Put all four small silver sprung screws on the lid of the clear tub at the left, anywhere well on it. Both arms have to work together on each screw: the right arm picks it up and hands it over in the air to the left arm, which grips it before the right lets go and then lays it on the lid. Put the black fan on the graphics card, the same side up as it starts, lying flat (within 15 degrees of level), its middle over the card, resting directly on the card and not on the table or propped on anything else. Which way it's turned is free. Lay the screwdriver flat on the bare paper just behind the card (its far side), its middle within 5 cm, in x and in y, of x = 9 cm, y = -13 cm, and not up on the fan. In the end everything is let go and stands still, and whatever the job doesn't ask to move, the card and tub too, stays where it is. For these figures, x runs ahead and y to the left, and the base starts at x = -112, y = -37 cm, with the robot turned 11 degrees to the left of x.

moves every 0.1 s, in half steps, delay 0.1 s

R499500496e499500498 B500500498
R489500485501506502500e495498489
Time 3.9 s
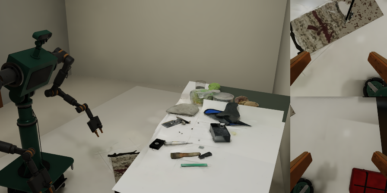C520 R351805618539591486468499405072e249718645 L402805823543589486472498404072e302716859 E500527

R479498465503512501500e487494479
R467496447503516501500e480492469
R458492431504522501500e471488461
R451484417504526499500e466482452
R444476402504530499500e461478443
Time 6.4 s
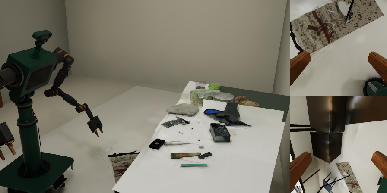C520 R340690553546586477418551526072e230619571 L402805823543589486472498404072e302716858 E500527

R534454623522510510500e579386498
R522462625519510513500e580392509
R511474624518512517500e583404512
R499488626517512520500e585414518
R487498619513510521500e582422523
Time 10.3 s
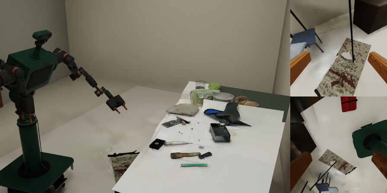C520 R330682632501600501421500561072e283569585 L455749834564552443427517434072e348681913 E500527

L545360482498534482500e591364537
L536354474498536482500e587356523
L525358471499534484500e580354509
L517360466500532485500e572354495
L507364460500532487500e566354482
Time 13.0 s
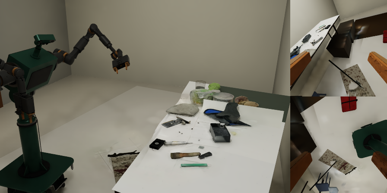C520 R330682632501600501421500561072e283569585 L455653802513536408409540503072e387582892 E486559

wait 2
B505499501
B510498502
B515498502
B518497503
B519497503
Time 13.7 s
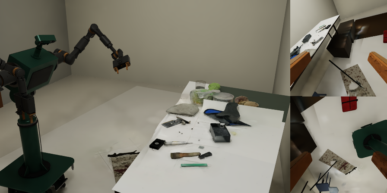C520 R332682631501600501421500561072e285569585 L457653801513536408409540503072e388582891 E486562

B519496503
B519496503
B519496503
B520496503
B520496503
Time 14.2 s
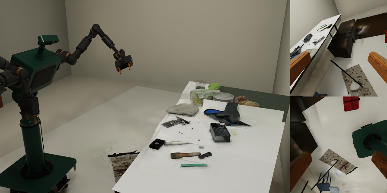C520 R338682629501600501420500560072e291569582 L462653800513536408409540503072e393582889 E486562

B520496504
B520496504
B519496503
B519496503
B519496503
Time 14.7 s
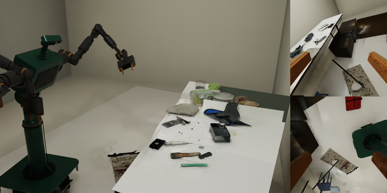C520 R345682626501600501420500560072e298569580 L467653799514536408409540502072e397582887 E486562

B519496504
B520496504
B520496504
B520496503
B520496503
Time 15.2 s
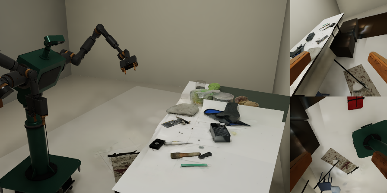C520 R351682624501600501419500559072e305569577 L472653797515536408409540501072e402582886 E486562

B519496503
B519496503
B519496504
B519496504
B519496503
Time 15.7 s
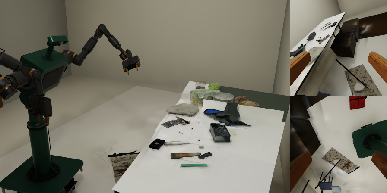C520 R358682622501600501419500558072e312569574 L478653796516536408409540500072e406582884 E486562

B520496503
B520496503
B520496504
B520496504
B519496504
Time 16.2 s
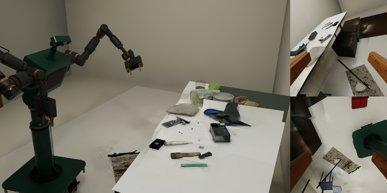C520 R365682620500600501418500558072e319569572 L483653795516536408409540500072e411582882 E486562

B519497503
B519496503
B519496503
B519496503
B520496504
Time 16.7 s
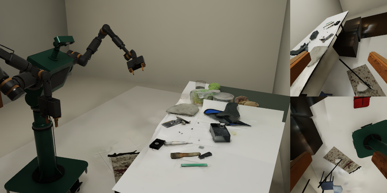C520 R371682618500600501418500557072e326569570 L488653794517536408409540499072e415582881 E486562

B520496504
B520496504
B520496504
B519496503
B519496503
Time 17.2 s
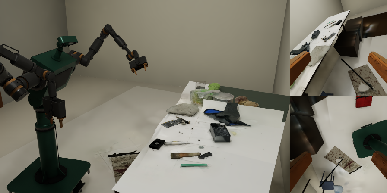C520 R378682616500600501417500556072e334569567 L493653793518536409409540498072e420582879 E486562

B519496503
B519496503
B520496503
B520496504
B520496504
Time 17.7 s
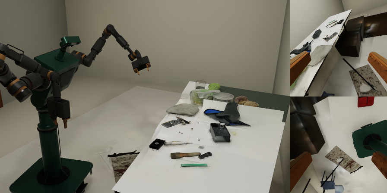C520 R385682614500600501417500556072e340569565 L499653792519536409409540497072e425582877 E486562

B519496504
B519496503
B519496503
B519496503
B520496504
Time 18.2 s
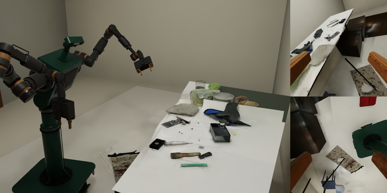C520 R391682612500600501416500555072e348569563 L504653791519536409409540497072e429582876 E486562

B520496504
B519496503
B519496503
B519496503
B519496504
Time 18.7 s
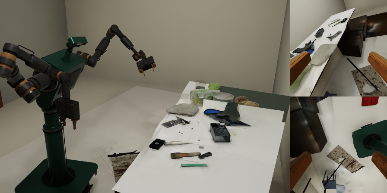C520 R398682610500600501416500554072e355569561 L509653790520536409409540496072e434582874 E486562

B520496504
B520496504
B520497503
B519496503
B519496503
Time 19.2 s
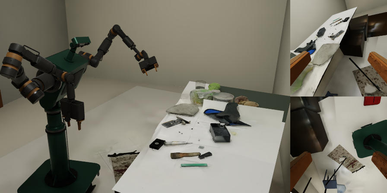C520 R405682609500600501416500554072e362569559 L514653789521536409409540495072e438582873 E486562

B519496503
B519496504
B519496504
B519496503
B520496503
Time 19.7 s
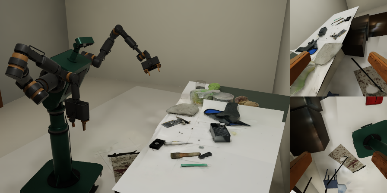C520 R411682607500600501415500553072e369569557 L520653789522536409409540494072e443582871 E486562

B520496503
B520496504
B520496504
B519496503
B519496503
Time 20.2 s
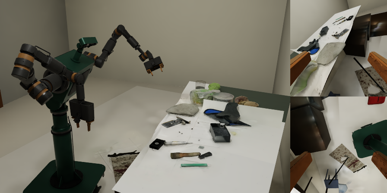C520 R418682605500600501415500552072e376569555 L525653788522536410409540494072e447582870 E486562

B519496503
B519496504
B519496504
B519496503
B519496504
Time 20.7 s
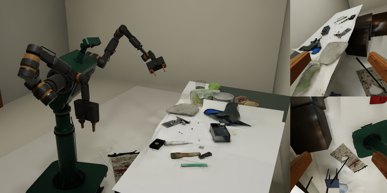C520 R425682604500600501414500551072e383569553 L530653787523536410409540493072e452582869 E486562

B520496503
B520496503
B520496503
B520496504
B519496504
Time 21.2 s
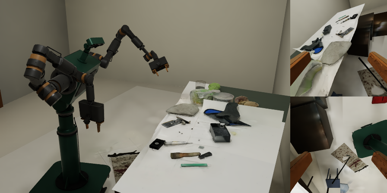C520 R432682602500600501414500551072e391569551 L536653786524536410409540492072e457582867 E486562

B519496504
B519496503
B519496503
B519496503
B519496503
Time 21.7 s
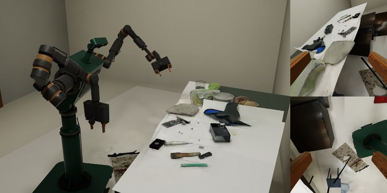C520 R439682601500600501413500550072e398569549 L541653786525536410409540491072e461582866 E486562

B519496504
B520496504
B520496504
B520496503
B519496503
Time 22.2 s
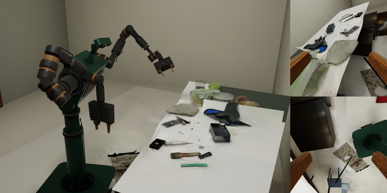C520 R445682599500600501413500549072e405569547 L546653785525536410409540491072e466582865 E486562

B519496503
B519496503
B519496503
B519496504
B519496504
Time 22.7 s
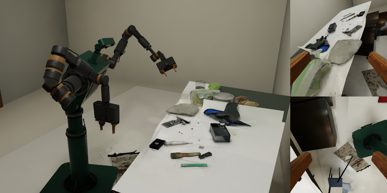C520 R452682598500600501413500549072e412569546 L551653785526536410409540490072e471582864 E486562

B519496504
B520496503
B520496503
B520496503
B520496503
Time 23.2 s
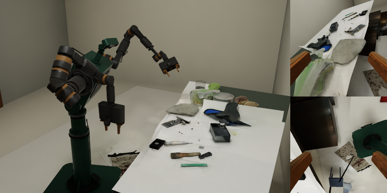C520 R459682597500600501412500548072e419569544 L557653784527536411409540489072e475582863 E486562

B519496504
B519496504
B519496504
B519496503
B519496503
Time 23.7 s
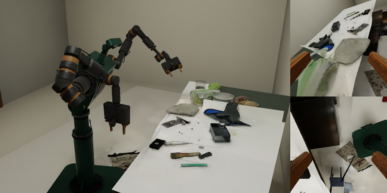C520 R466682596500600501412500547072e427569542 L562653784527536411409540488072e480582861 E486562

B519496503
B519496503
B519496504
B520496504
B520496504
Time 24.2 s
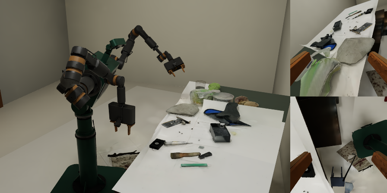C520 R473682594500600501411500547072e434569541 L567653783528536411409540488072e485582860 E486562

B520496503
B520496503
B519496503
B519496503
B519496504
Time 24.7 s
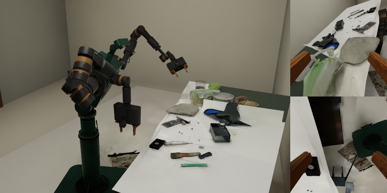C520 R480682593500600501411500546072e441569539 L573653783529536411409540487072e489582859 E486562

B519497504
B519497503
B519497503
B520497503
B520497504
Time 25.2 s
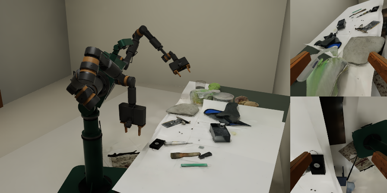C520 R486682592500600501411500545072e449569538 L578653782530536412410540486072e494582858 E486562

B520497504
B520497504
B519497503
B519497503
B519498503
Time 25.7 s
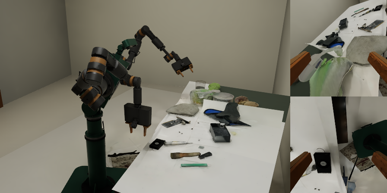C520 R493682591500600501410500544072e456569536 L583653782530536412410540486072e499582857 E486562

B520498503
B520498504
B520498504
B520497504
B519498503
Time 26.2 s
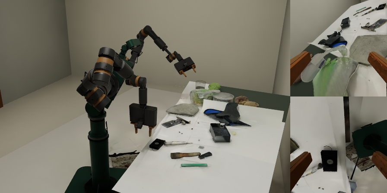C520 R500682590500600501410500544072e463569535 L588653782531536412410540485072e503582856 E486562

B514498502
B510499501
B505500501
hold
hold
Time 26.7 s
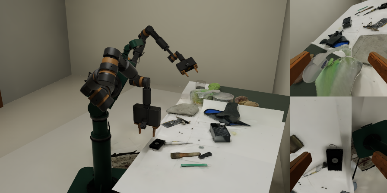C520 R504682589500600501410500543072e469569535 L592653781531536412410540484072e506582855 E486562

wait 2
R514514517
R527528533500504500500
R541542550
R551550561500504500500
R546556559
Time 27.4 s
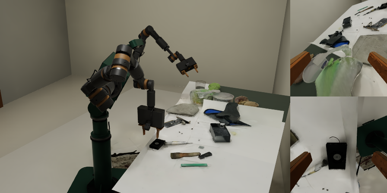C520 R511689597500600501411500547072e481568543 L592653781531536412410540484072e506582855 E486562

R542558554498502501500
R522554529
R505548509
R499526498
R497508499
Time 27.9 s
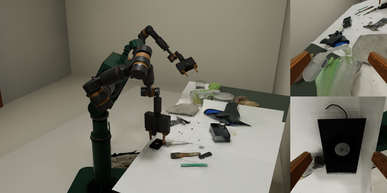C520 R518701607500600501412500547072e500571558 L592653782532536412410540484072e506582856 E486562

hold
hold
hold
R499512498 L499500477501504504494
R500524494 L496498455505508509494
R498528494 L494498420509512514487
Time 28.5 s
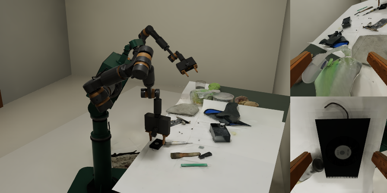C520 R519703606500600501412500547072e502572559 L591653779530538412409539486068e508581852 E486562

R497526497 L494498395510514518487
R497514499500500500494 L492500381510516520487
R499504498500500500494 L491500377512516519487
R500500500500500500487 L491500377512518519487
R500500500500500500487 L491500377510518520487
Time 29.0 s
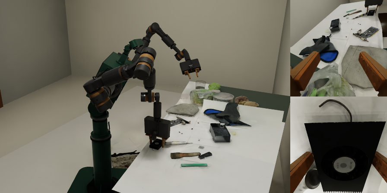C520 R518707606500600501412500547064e504573561 L589651751511549413403523501046e519573830 E486562

R500500500500500500487 L490500375513518521487
R500500500500500500487 L489500378513518521487
R500500500500500500487 L492502394509514516487
R500500500500500500494 L493502410509512514487
R500500500500500500494 L495500437507510510491
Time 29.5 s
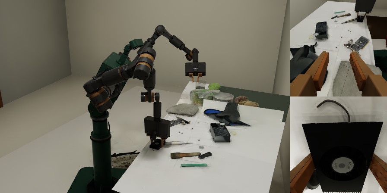C520 R518707606500600501412500548055e504573561 L587650721489556418401504516023e529573802 E486562

R500500500500500500494 L498502459504506505495
R500500500500500500504 L498502482
L498502494
hold
hold
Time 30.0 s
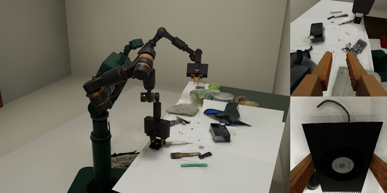C520 R518708606500600501412500548055e503573561 L587650713484558420402500520017e532575793 E486562

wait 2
R500474500
R501450502
R510436526499504498500
R515434548500508500500
R524452583502514499500
R530474608501520497500
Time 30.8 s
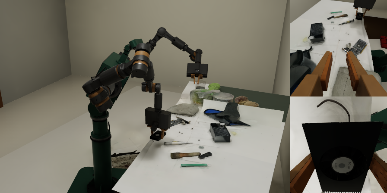C520 R520695612500600500415499553055e500569562 L587650713484558420402500520017e532575793 E486562

R531488616499520498500
R531494616500520500500
R529498617500520500500
R529502617500520500500
R529506617500518500500
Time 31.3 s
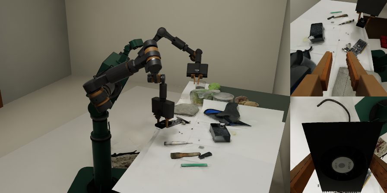C520 R528692642500600501428500569055e510570586 L587650713484558420402500520017e532575793 E486562

R529510617500518500500
R525516605500520500500
R522518594500520500500
R514532563500510500500
R508546537
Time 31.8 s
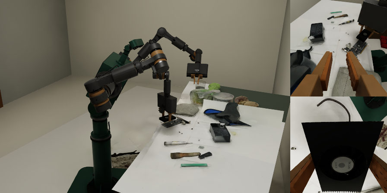C520 R535696669500600501441500581055e516578609 L587650713484558420402500520017e532575793 E486562

R502548514
R499544504
R498532501
R499520498
R500510500
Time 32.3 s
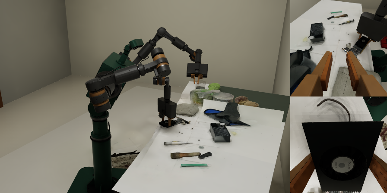C520 R536706672500600501441499581055e519584615 L587650713484558420402500520017e532575793 E486562

hold
hold
hold
R500498500500500500514
R500498500500500500514
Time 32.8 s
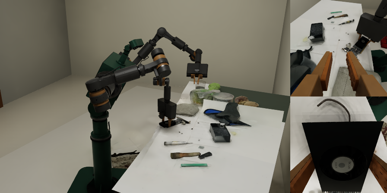C520 R536707672500600501442499581057e520585615 L587650713484558420402500520017e532575793 E486562

R500498500500500500508
hold
R500474500
R502448499
R528436495502500499494
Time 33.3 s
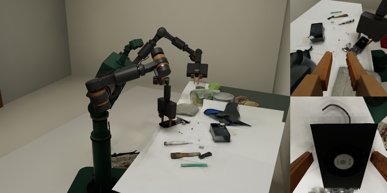C520 R536704672500600500441500581068e520584614 L587650713484558420402500520017e532575793 E486562

R551434490502500499494
R586462481502500499487
R609492474500500500487
R614506470500500500487
R615504474502500499487
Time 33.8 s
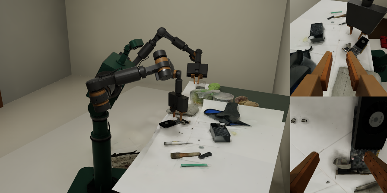C520 R556694667500600500440500580051e522587607 L587650713484558420402500520017e532575793 E486562

R603508474500500500487
R589512476500500500487
R548530480501500502487
R514544485500500500487e506518505
R498536488500500500487e501504504
